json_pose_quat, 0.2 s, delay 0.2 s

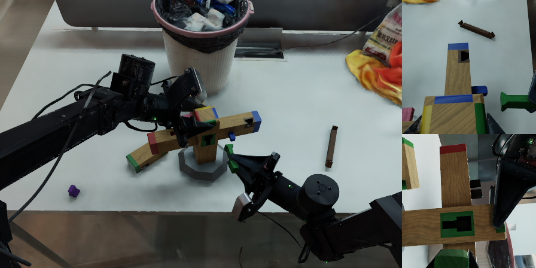R 348 -51 139, 55 83 0, 13 -8 99, 18. L 423 19 190, 28 -83 -48, -95 -32 0, 48. Camera -2 12 716, 58 2 -81, 6 -100 2
{"right": {"position": [0.348, -0.051, 0.139], "rotation": [0.150, 0.256, 0.660, 0.690], "gripper": 0.018}, "left": {"position": [0.423, 0.019, 0.190], "rotation": [0.296, 0.700, -0.502, 0.414], "gripper": 0.048}}

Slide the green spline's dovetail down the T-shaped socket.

{"right": {"position": [0.344, -0.023, 0.141], "rotation": [0.158, 0.182, 0.684, 0.688], "gripper": 0.005}, "left": {"gripper": 0.034}}
